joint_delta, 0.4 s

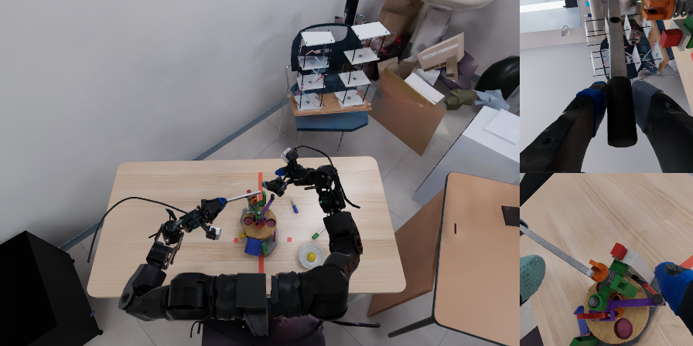R joints 49 27 -26 67 78 30 -70, 406 -47 298, 28 82 -50, 75 -51 -42, 84. L joints -6 -52 18 96 48 -2 -36, 338 115 268, 60 -77 -20, -9 18 -98, 16. Camera -131 -18 1224, 52 1 -86, -2 -100 -2

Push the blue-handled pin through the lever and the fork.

R498497507499497501493501 L489515511489517506508484
